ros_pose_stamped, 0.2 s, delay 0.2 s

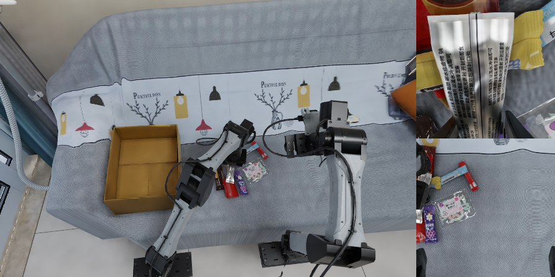R 273 -271 303, 48 1 -88, 2 -100 -1, 98. L 361 -77 25, -2 1 -100, -24 -97 0, 34. Camera -89 48 985, 53 -3 -85, -10 -99 -3
right_pose: {position: {x: 0.2731, y: -0.2711, z: 0.3034}, orientation: {x: -0.969, y: -0.007, z: -0.246, w: 0.006}}
right_gripper: {position: 0.0982}
left_pose: {position: {x: 0.3606, y: -0.0774, z: 0.0246}, orientation: {x: -0.993, y: 0.120, z: 0.011, w: 0.004}}
left_gripper: {position: 0.0336}

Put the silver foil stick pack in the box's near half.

left_pose: {position: {x: 0.3614, y: -0.0764, z: 0.0296}, orientation: {x: -0.993, y: 0.119, z: 0.007, w: 0.004}}
left_gripper: {position: 0.0226}
